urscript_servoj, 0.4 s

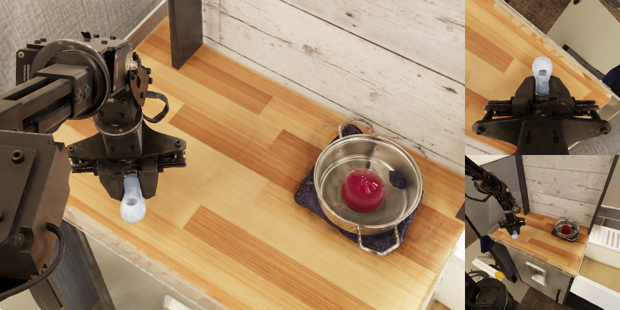R joints 26 4 37 1 49 -12, 231 107 51, -1 0 -100, -59 81 0, 16. Camera 9 -140 599, 45 29 -85, 53 -85 0
servoj([0.4552, 0.0784, 0.6482, 0.0183, 0.8467, -0.2090])
rq_move(173)

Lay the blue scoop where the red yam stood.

servoj([0.1910, 0.0591, 0.7060, 0.0158, 0.8126, -0.4027])
rq_move(253)
